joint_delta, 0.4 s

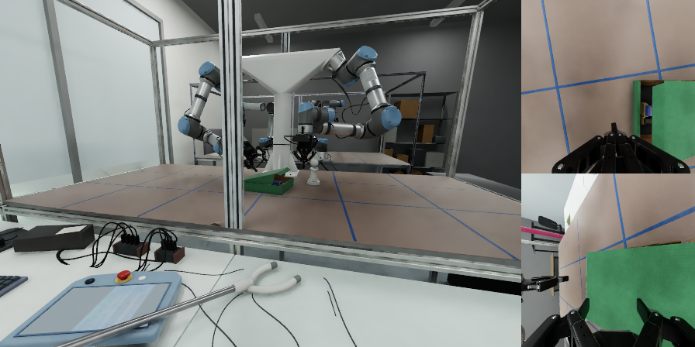R joints 33 -61 84 -24 114 -264, 445 -40 124, 13 69 -71, -12 -70 -71, 88. L joints -42 -125 -99 -85 -118 -49, 492 201 145, 0 0 -100, -18 -98 0, 0. Camera 1688 256 341, -95 -23 -20, -24 97 0

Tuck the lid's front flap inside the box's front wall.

R507464514523505500500
